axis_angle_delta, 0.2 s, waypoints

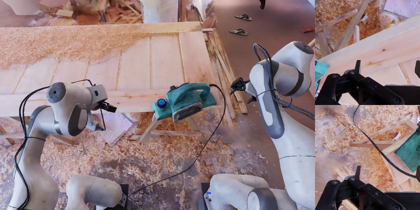R 376 -367 962, 11 22 -97, 45 86 25, 88. L 361 281 945, 43 -18 -89, 46 89 5, 88. Camera -119 24 1685, 54 1 -84, -1 -100 -2

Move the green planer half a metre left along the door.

right position: 2.9 2.2 3.6; rotation: 0.46 0.70 -0.55 13.8
left position: 1.0 -4.8 2.3; rotation: 0.05 0.24 -0.97 10.3
